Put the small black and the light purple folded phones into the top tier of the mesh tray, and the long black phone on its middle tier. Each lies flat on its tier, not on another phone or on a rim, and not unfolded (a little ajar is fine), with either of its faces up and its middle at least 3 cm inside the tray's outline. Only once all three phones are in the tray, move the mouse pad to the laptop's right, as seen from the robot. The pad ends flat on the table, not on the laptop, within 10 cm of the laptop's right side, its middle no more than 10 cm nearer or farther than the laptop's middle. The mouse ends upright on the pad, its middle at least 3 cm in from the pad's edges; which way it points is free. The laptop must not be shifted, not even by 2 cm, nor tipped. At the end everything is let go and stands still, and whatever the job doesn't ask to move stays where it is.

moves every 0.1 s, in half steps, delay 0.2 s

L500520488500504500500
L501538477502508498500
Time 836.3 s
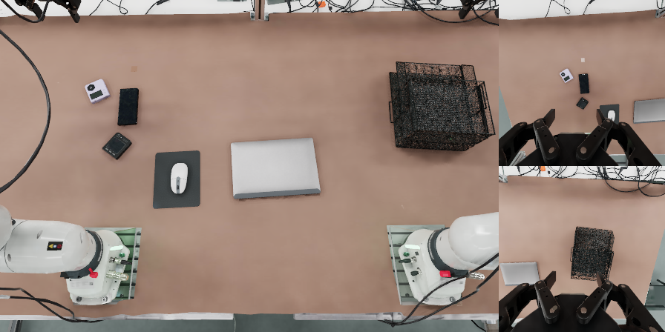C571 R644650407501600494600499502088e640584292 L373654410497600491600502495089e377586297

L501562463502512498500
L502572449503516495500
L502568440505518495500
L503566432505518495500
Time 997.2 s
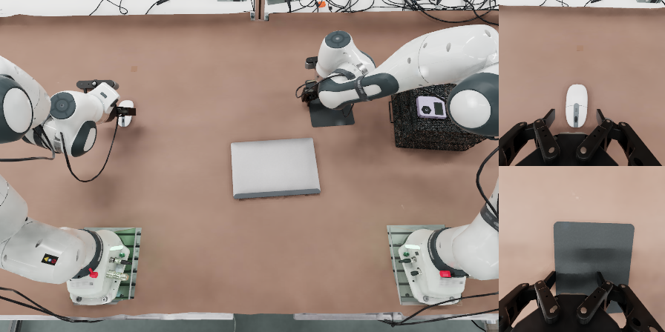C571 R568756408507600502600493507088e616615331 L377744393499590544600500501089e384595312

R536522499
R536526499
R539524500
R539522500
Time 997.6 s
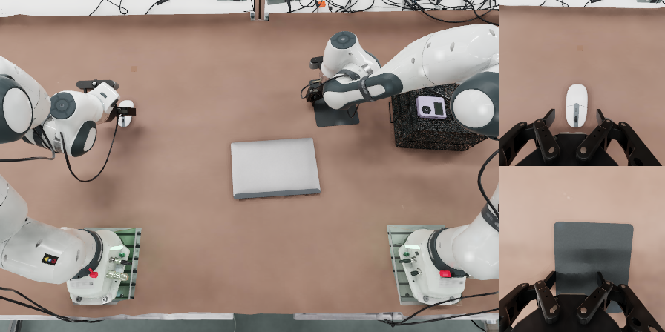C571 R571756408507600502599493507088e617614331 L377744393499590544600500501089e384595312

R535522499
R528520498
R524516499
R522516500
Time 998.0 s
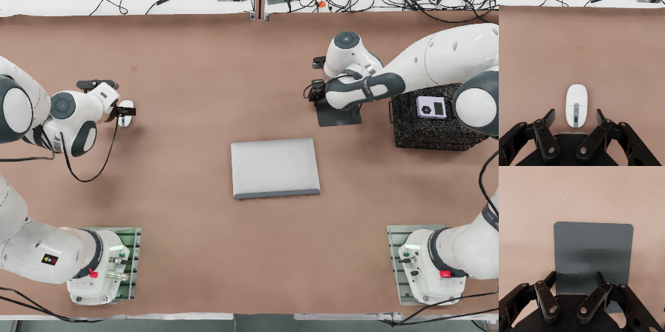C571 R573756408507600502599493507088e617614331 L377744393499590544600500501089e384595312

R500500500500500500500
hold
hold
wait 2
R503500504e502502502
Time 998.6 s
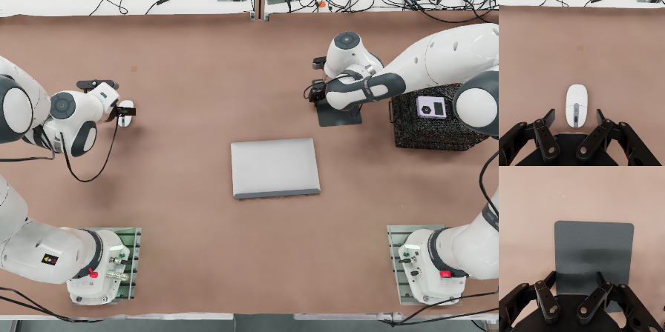C571 R573756408507600502599492508088e617613330 L377744393499590544600500501089e384595312

R503500504e503502504
R503500504
R503500504
hold
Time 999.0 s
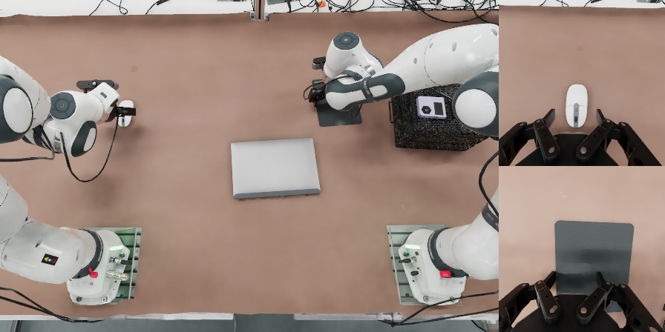C571 R573756408508600502599492508088e617613330 L377744393499590544600500501089e384595312

hold
hold
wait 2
R494500499
R494500499
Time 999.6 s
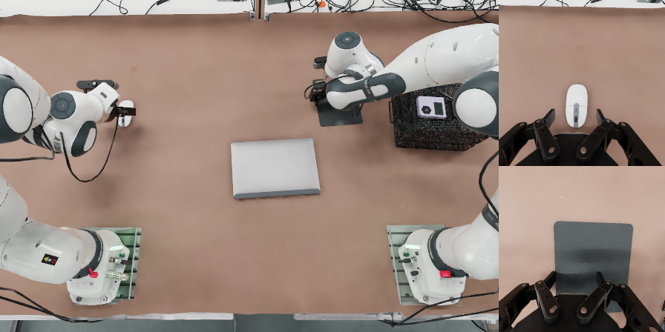C571 R574756408508600502599492507088e617613330 L377744393499590544600500501089e384595312

R494500499
R494502499
hold
hold
hold
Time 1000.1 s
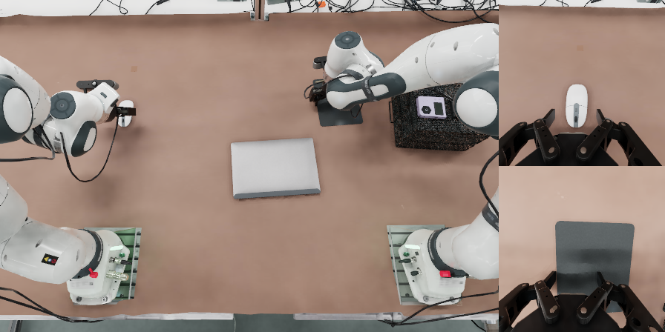C571 R573755408507600502599493507088e618613330 L377744393499590544600500501088e384595312

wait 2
R500488502500492500500
R501474504500484502500
R503466505498470502500
R506460509499458504500
R508458511499452504500
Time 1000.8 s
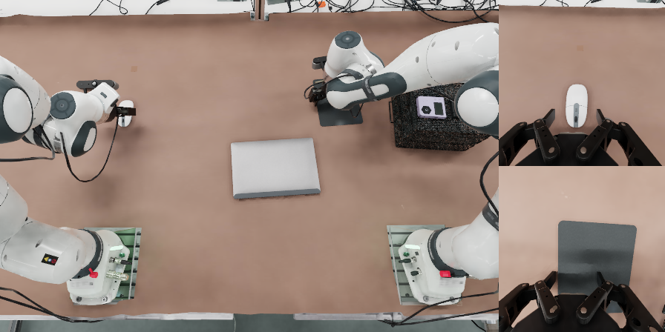C571 R573755408506600502599494514088e619613330 L377744393499590544600500501088e384595312

R512460510498450502500
R514464509500448502500
R517468511498448500500
R517472513498448500500
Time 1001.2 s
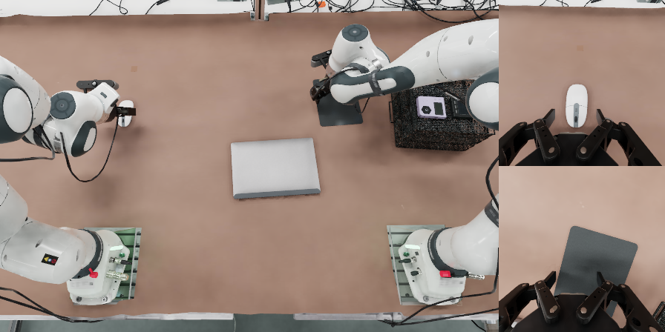C571 R573750411501600502592498539088e623612331 L377744393499590544600500501088e384595312

R517474515498448498500
R518476519498448498500
R517480523498448498500
R518484527497446496500
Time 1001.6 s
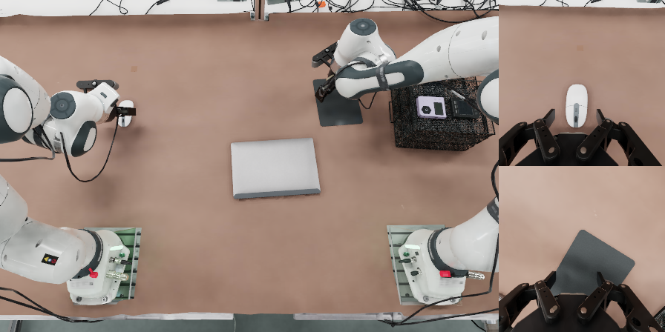C571 R574748413497600501579501562088e627611331 L377744393499590544600500501088e384595312

R516492529497446496500
R515498532497446496500
R513506534495446497500
R513510536495446497500
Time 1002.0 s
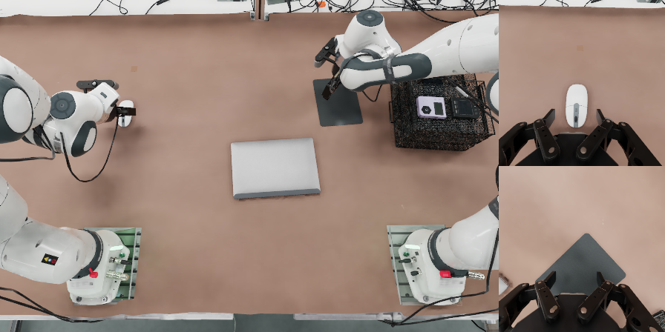C571 R576744415496600499559503581088e631612332 L377744393499590544600500501088e384595312

R514512538495446497500
R516512538497448496500
R516514538497448495500
R516514538497446495500
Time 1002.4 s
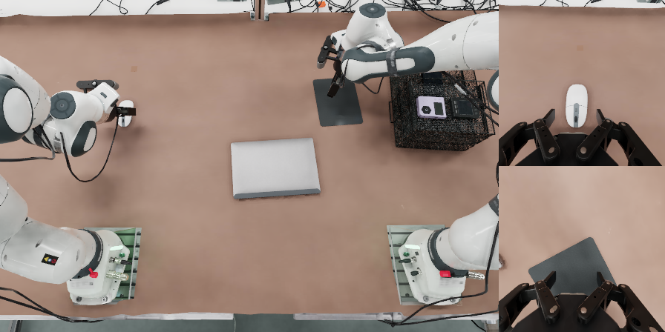C571 R577745419495600496535506593088e633615335 L377744393499590544600500501088e384595312

R513516536497446495500
R514522538497446495500
R516526538496450493500
R515524532498464492500
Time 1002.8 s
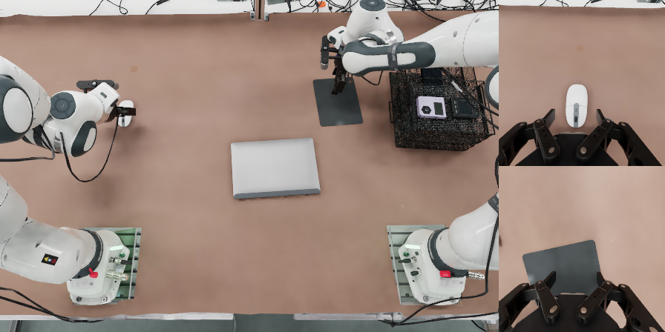C571 R579745423496600493509508599088e635619338 L377744393499590544600500501088e384595312

R511526524498478492500
R510526518501488494500
R509526514500494492500
R511526514500496492500
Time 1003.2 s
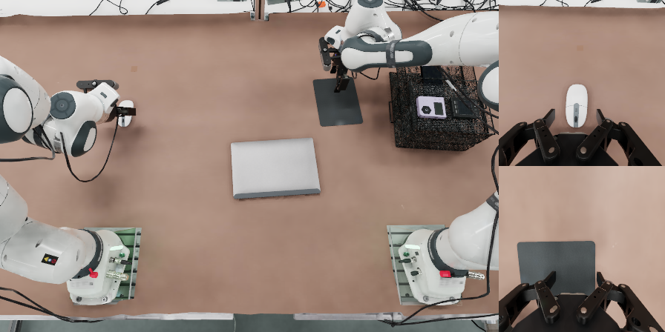C571 R580748425496600491495509599088e635624341 L377744393499590544600500501088e384595312

R509526516500496492500
R509524514500496492500
R511520514502496491500
R511516512502496491500
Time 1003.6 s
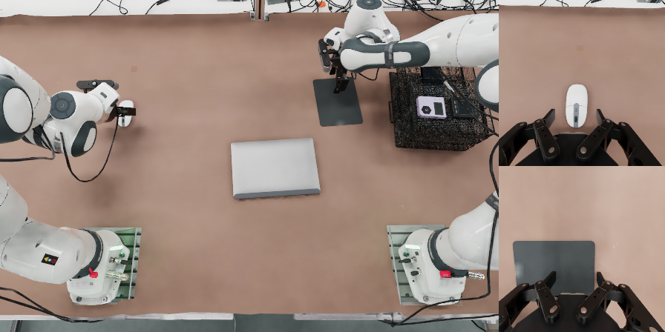C571 R580751426496599490494509599088e636626342 L377744393499590544600500501088e384595312

R510512510502496491500
R510508510502496491500
R510508510502496491500
R510508510502496491500
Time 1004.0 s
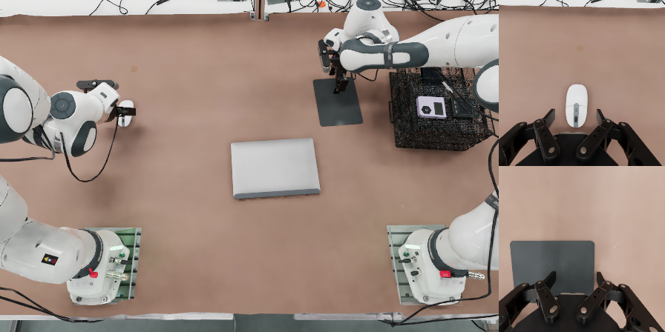C571 R580752426496599490494510599088e636627342 L377744393499590544600500501088e384595312

R507508507500498492500
R501506504
R496504503
R496502501
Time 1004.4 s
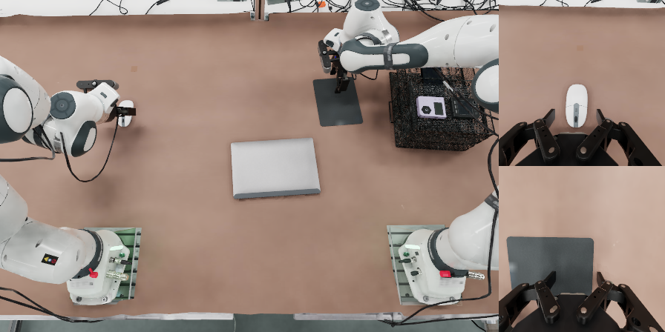C571 R582752427499600491492509599088e635627343 L377744393499590544600500501088e384595312

hold
hold
R504498499
R504498499
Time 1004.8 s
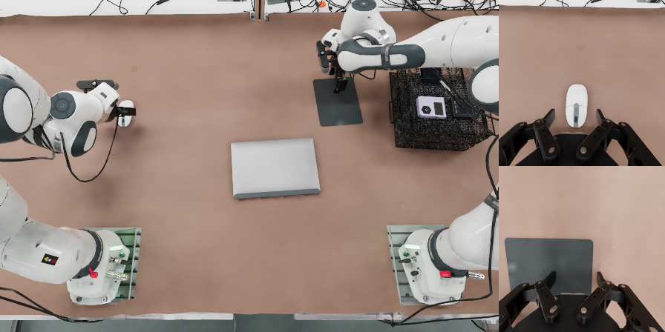C571 R581753427500600491493509599088e635629343 L377744393499590544600500501088e384595312

R504498499
R504498499
R504498499
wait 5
R502500500
R502508498
R502512498
R500518498
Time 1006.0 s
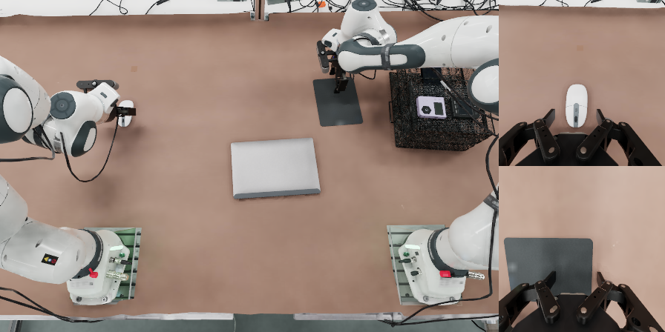C571 R581753428500600491493509599088e635629343 L377744393499590544600500501088e384595312

R497522496
R495524497
R495528497
R495530497
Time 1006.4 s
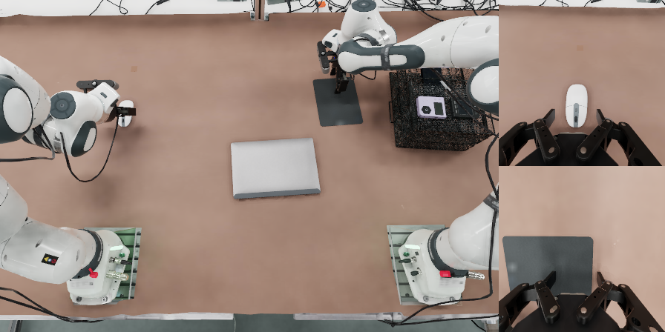C571 R582754427501600491493510599088e634629343 L377744393499590544600500501088e384595312

R494530499
R492530502
R491530498
R491530496
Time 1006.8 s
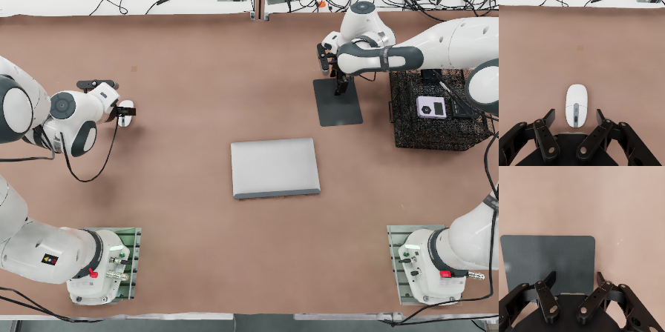C571 R582755427502599490493510599088e634629343 L377744393499590544600500501088e384595312

R493530487
R494530481
R496528470
R500526461
R502524451501498504500
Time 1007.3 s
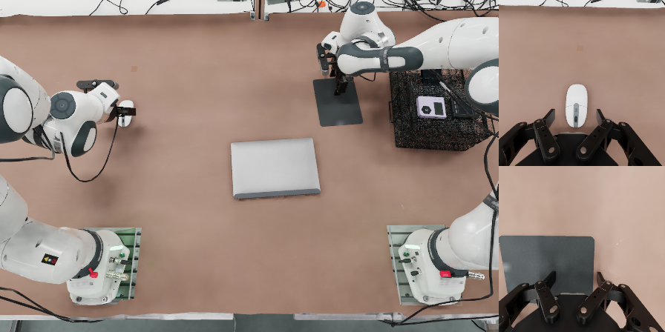C571 R582755427502600491493509599088e634629343 L377744393499590544600500501088e384595312

R505522444
R508518437
R511516434
R513516434
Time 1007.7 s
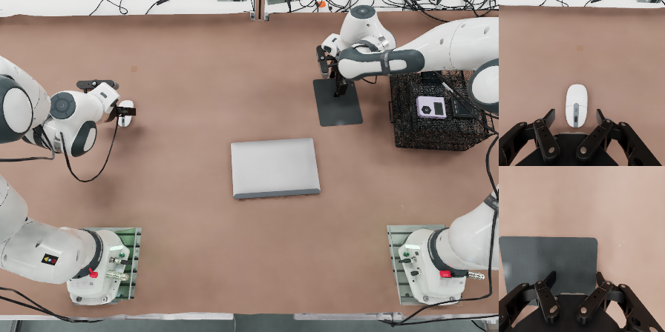C571 R582756424501600493492507599088e635627342 L377744393499590544600500501088e384595312

R514514436
R514516436
R514514436
R514514436
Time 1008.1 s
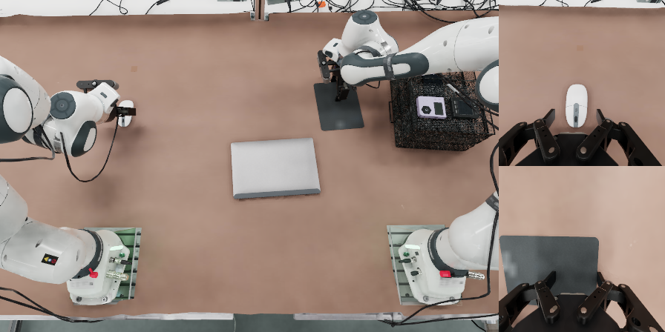C571 R583756420502600493492507599088e636623340 L377744393499590544600500501088e384595312

R514514436
R512512436
R512512436
R510512437
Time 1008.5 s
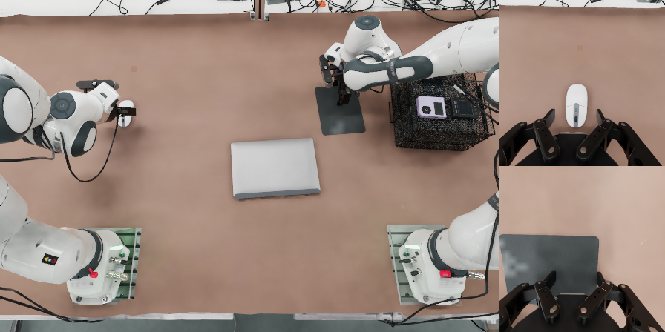C571 R584756415502600493492507599088e636620338 L377744393499590544600500501088e384595312

R509514435
R509514435
R509514435
R509510435
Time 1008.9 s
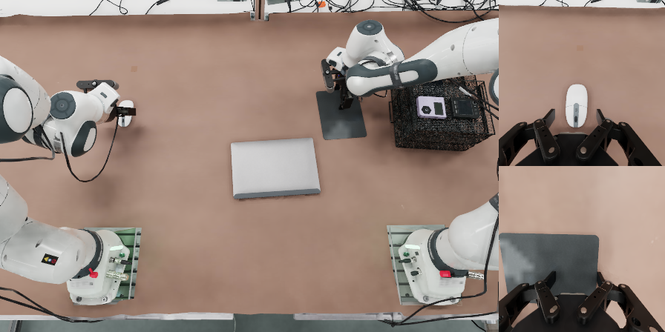C571 R585756410502600493492507599088e637617337 L377744393499590544600500501088e384595312

R509510435
R507510435
R507514435
R505518444
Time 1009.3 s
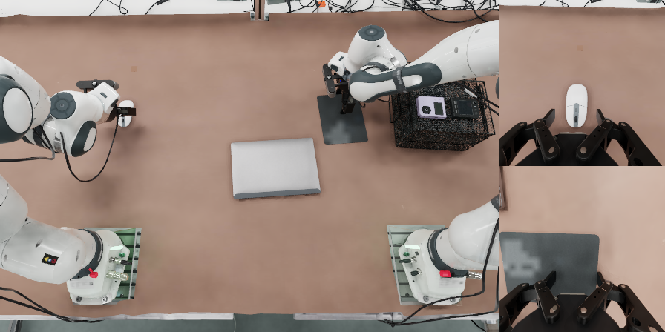C571 R586756405502600493492507599088e638614335 L377744393499590544600500501088e384595312

R503520446
R504518448
R504518448
R503514446
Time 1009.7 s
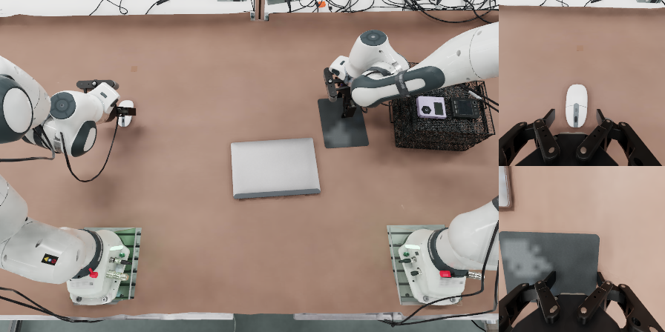C571 R586756402502600494492507599088e638612333 L377744393499590544600500501088e384595312

R505512444
R505514444
R504510448
R503510456
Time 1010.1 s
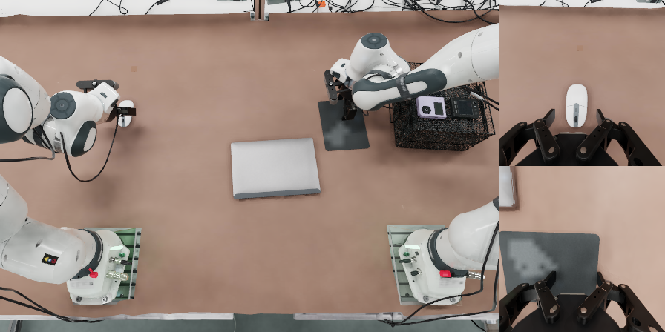C571 R587756399502600493492507599088e638611332 L377744393499590544600500501088e384595312

R502514461
R499514467
R500512469
R500500500500500500500
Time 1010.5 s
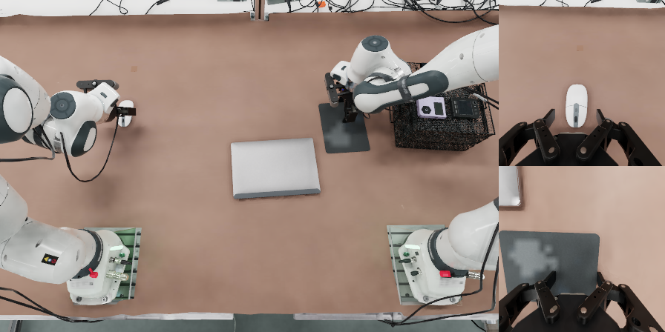C571 R587756397502600493492507599088e638610332 L377744393499590544600500501088e384595312

hold
hold
hold
hold
hold
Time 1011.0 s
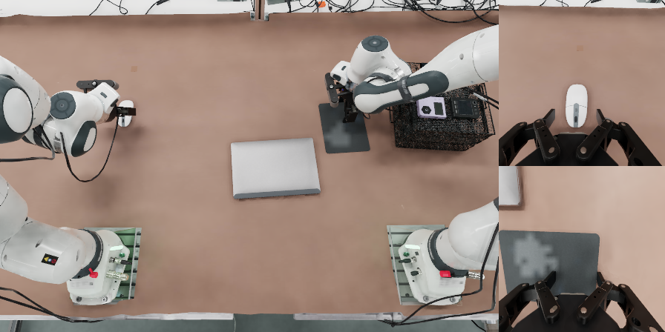C571 R587756398502600493492507599088e638610332 L377744393499590544600500501088e384595312

hold
hold
R498506500
R498516500
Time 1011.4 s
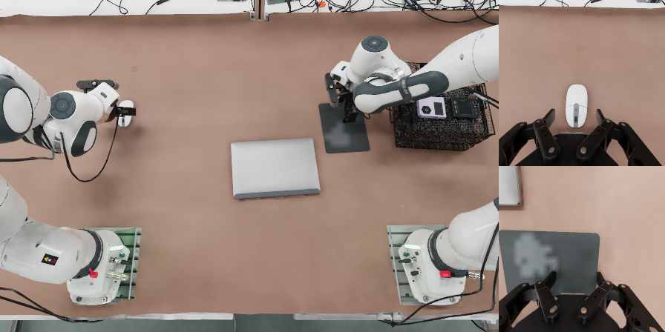C571 R587756397503600493492507599088e638610332 L377744393499590544600500501088e384595312

R497520496
R494522491
R495522485
R495524476
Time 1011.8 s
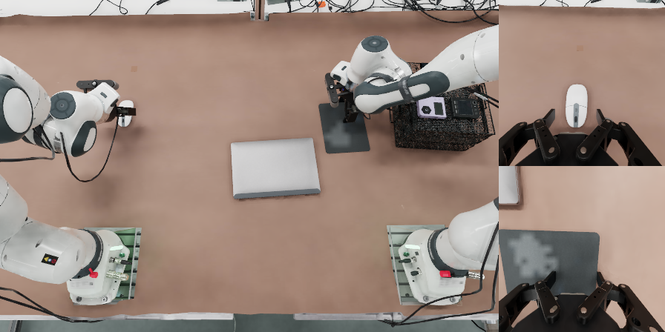C571 R588756398503600494492506599088e639610332 L377744393499590544600500501088e384595312

R495524466497502505500
R495524456
R495524446497502505500
R495522436495500505500
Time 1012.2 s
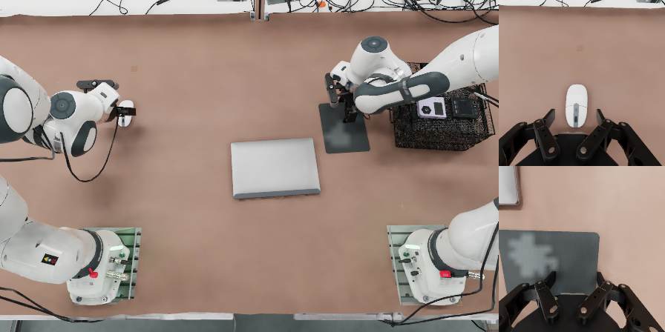C571 R588756398503600494493506600088e639610332 L377744393499590544600500501088e384595312

R498518429495500505500
R499516425493500504500
R501514424493500504500
R503518424493502504500
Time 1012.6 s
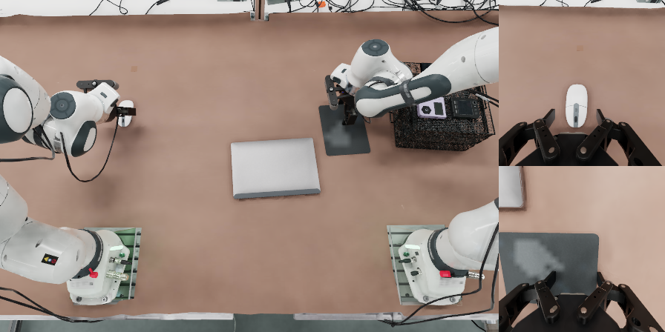C571 R587756394502600494493506600088e639609331 L377744393499590544600500501088e384595312

R503516424495502503500e500480482
R505518415495502503500
R507518415495500503500
R508516419495500503500
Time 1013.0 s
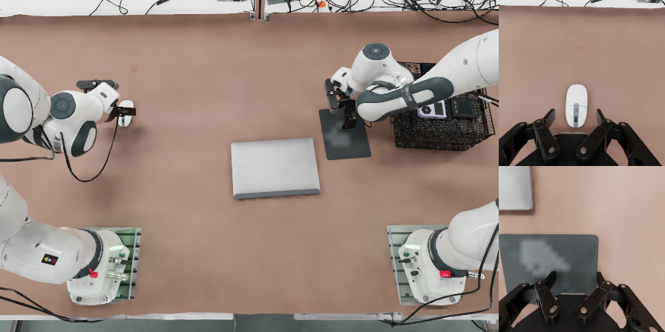C571 R586756390501600494493506600088e639607329 L377744393499590544600500501088e384595312

R508520421495500503500
R509518423494502501500
R509518425494502501500
R509516425494500501500
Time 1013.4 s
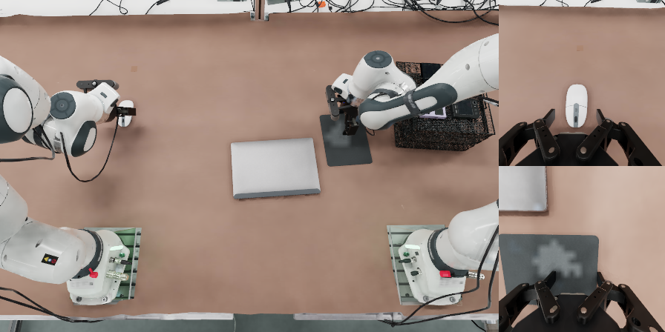C571 R586756384501600494493506600088e639605327 L377744393499590544600500501088e384595312

R509512425494500501500
R509512425
R512508426
R512510420e497478476
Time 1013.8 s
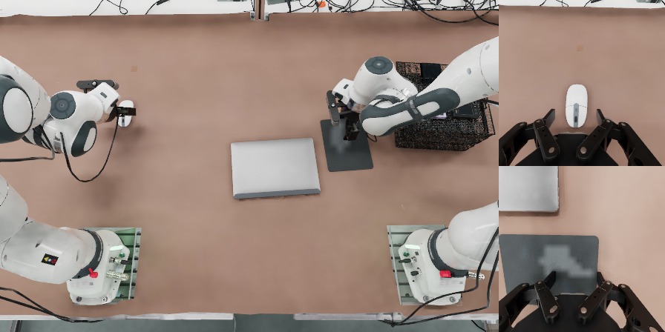C571 R586756379501600493493507600088e639603325 L377744393499590544600500501088e384595312

R513512412
R515516415
R515514422
R515514422e493480477
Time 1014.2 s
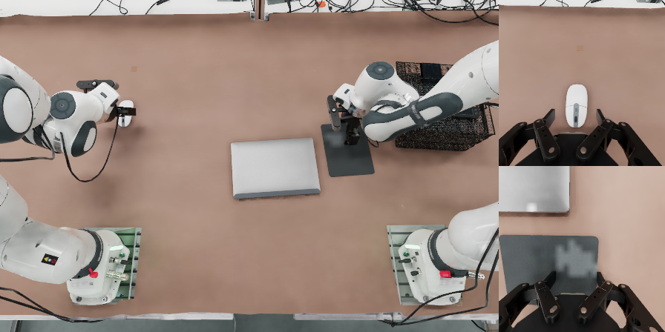C571 R586756374501600493492507599088e639601323 L377744393499590544600500501088e384595312

R516508417
R517506421
R515510432
R512508440
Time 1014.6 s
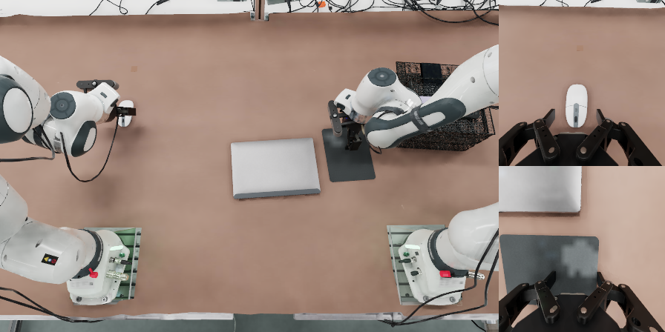C571 R587756368501600493492507599088e638600321 L377744393499590544600500501088e384595312

R511506445e496486482
R513508442
R514508446
R511508455
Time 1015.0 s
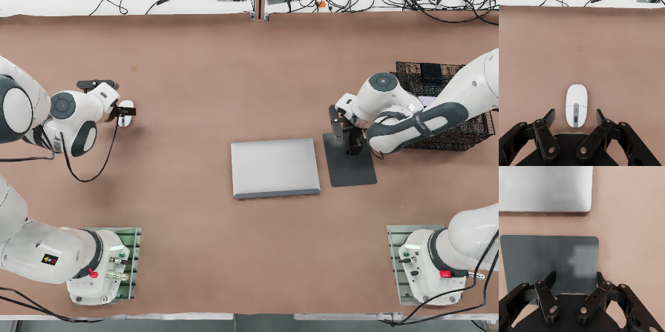C571 R587756365501600493492507599088e638598320 L377744393499590544600500501088e384595312

R511502463
R510506467
R508506470
R500500500500500500500
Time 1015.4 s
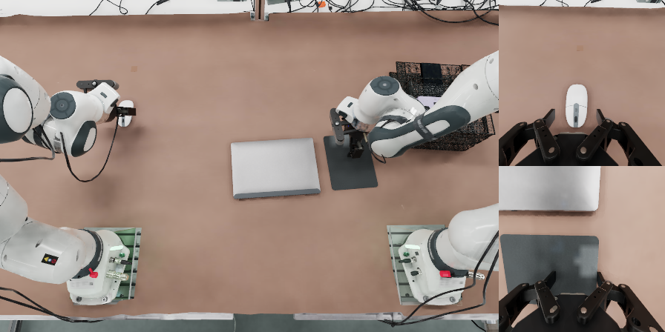C571 R588756363501600493492507599088e638598319 L377744393499590544600500501088e384595313

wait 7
L499516506500502500500
L498528511500504500500
L499538515
L499540516500504498500
L502542518
L504540518
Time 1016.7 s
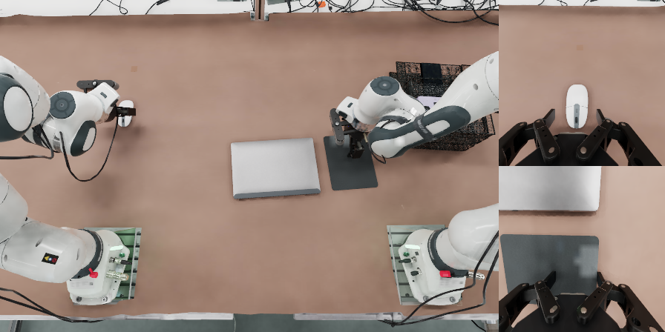C571 R588756363501600493492507599088e638597319 L377745393500590543600501499088e383596314

L504538518
L505536515
L507536515502504500500
L507534515
